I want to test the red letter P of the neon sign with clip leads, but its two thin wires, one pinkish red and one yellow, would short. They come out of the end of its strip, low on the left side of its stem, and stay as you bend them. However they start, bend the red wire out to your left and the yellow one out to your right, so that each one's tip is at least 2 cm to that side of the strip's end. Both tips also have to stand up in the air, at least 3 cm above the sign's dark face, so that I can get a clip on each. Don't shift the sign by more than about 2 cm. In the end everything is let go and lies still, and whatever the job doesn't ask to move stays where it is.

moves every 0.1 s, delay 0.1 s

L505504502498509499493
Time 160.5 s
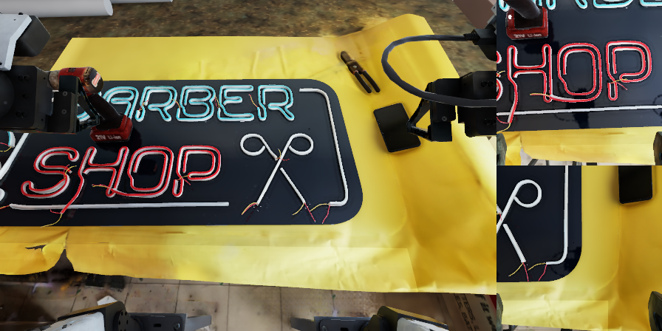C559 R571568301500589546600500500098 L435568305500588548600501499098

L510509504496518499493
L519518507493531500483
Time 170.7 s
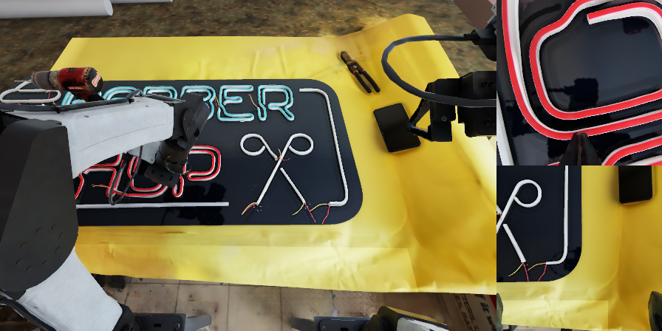C559 R571568301500589546600500500098 L448634317455589509521501598001

L500499502
L500499502
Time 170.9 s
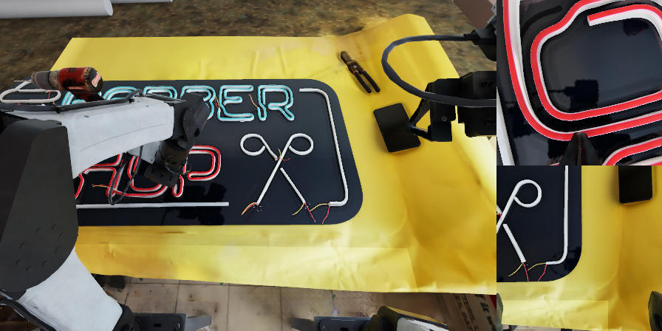C559 R571568301500589546600500500098 L447634317454588509521502598001

L500500502
L500500502
L501500502
L501500502
L501500502
L501500502
L501500502
L500500502
L500500502
L501500502
L501500502501500499516
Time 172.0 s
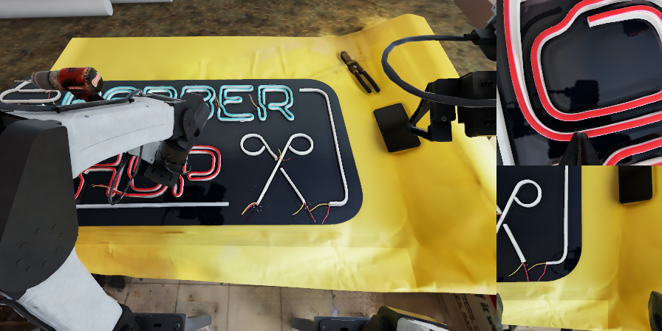C559 R571568301500589546600500500098 L447634317454588509521502598001

L501500502501500499516
L500500501500500499512
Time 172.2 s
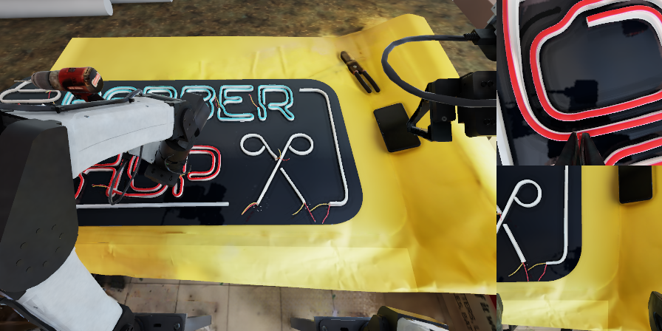C559 R571568301500589546600500500098 L447634318454588509521501598010

hold
hold
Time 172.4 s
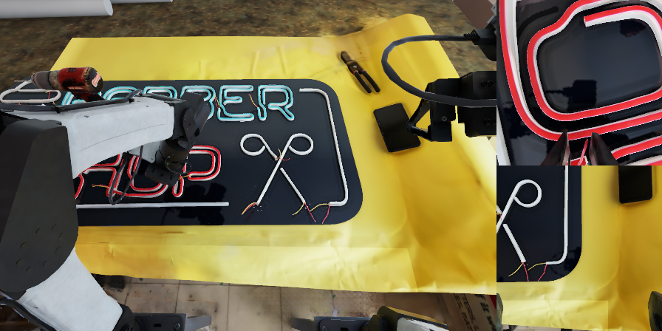C559 R571568301500589546600500500098 L447634318454588510521500598016

hold
L502498499
L503496499
L504494499
L505492499
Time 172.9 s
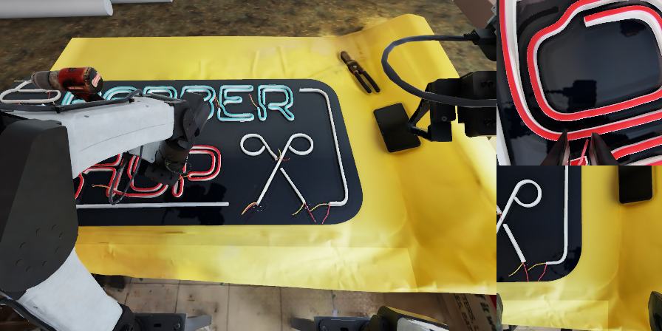C559 R571568301500589546600500500098 L447634318454588509521501598016

L506491499
L507491498
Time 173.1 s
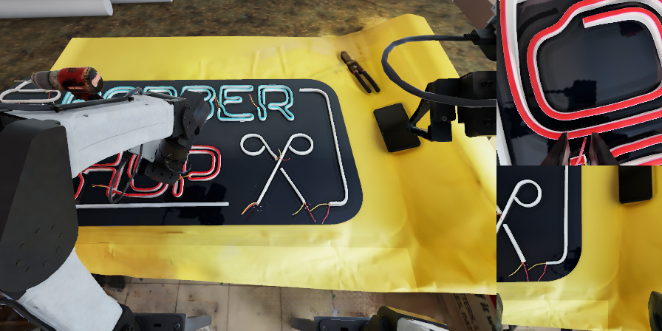C559 R571568301500589546600500500098 L448633318454588510522501598016

L508491497499507499500
L509490497499513497500
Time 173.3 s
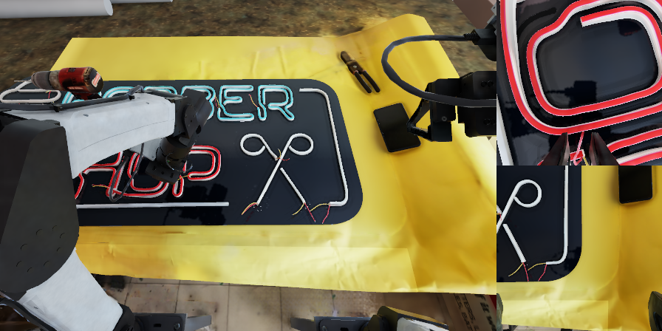C559 R571568301500589546600500500098 L449632319454588510523501597016

L510489497498524495500
L511490498498533494500
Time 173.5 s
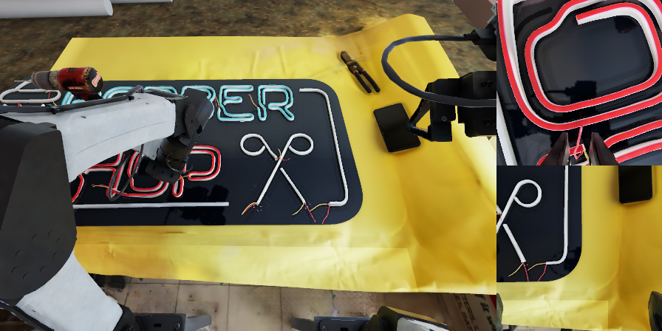C559 R571568301500589546600500500098 L449631318456589513531501595016

L513493500496543492500
L515495503495550491500
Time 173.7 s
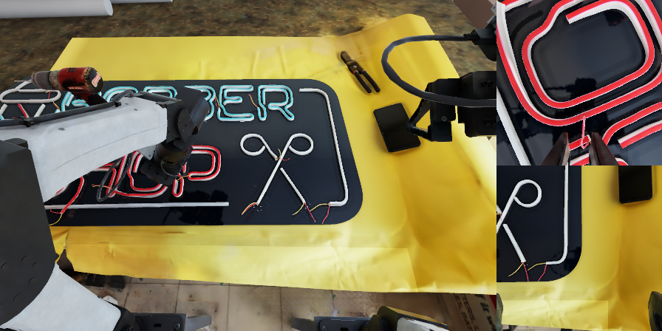C559 R571568301500589546600500500098 L450629317460590518543501590016

L517496506493558491500
L517496507492563491500
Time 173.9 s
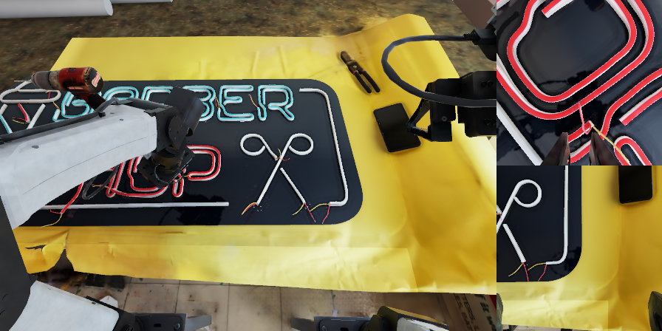C559 R571568301500589546600500500098 L452628316470592524568503573016

L519497508490568492500
L521498507489573493500
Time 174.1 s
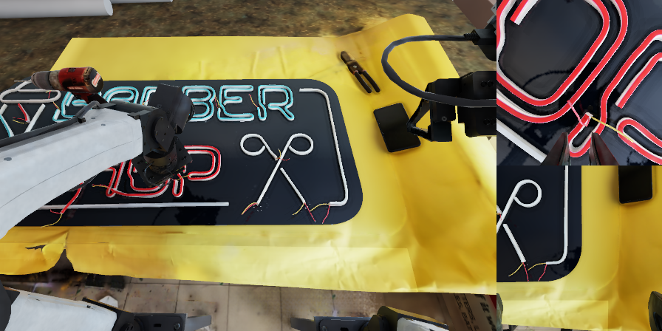C559 R571568301500589546600500500098 L453628317478594526582504557016

L522499506489576494500
L523497507489577495500
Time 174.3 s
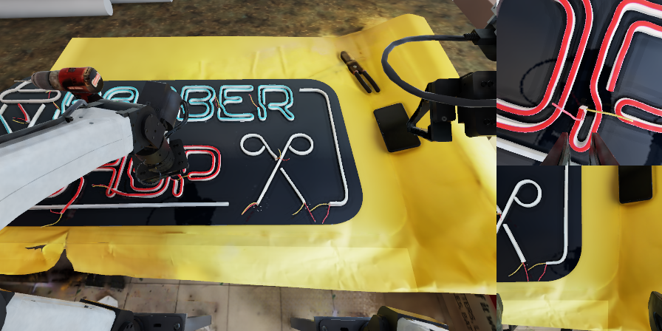C559 R571568301500589546600500500098 L455628317492597523598504518016

L522499507489577497500
L521503503488577499500
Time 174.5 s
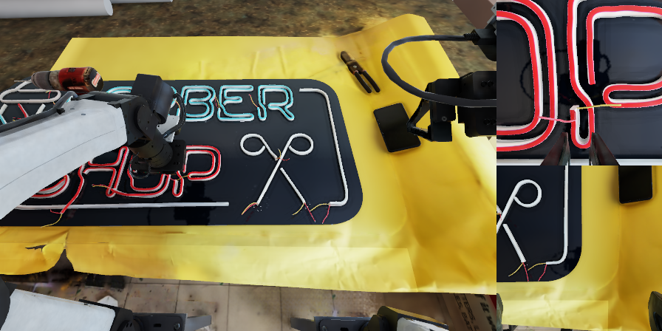C559 R571568301500589546600500500098 L457627320499598520598504482016

L519506499488574501500
L517506497489571503500
